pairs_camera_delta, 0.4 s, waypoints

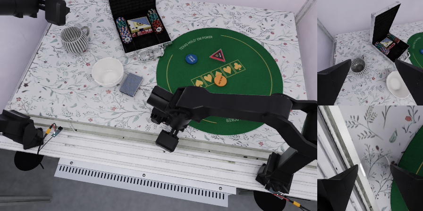R 51 79 708, -11 36 93, 46 -81 36, 63. L -306 -292 592, 30 -38 87, 92 35 -16, 86. Camera 694, -1 -41 -91

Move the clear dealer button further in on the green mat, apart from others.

R: grip=-19
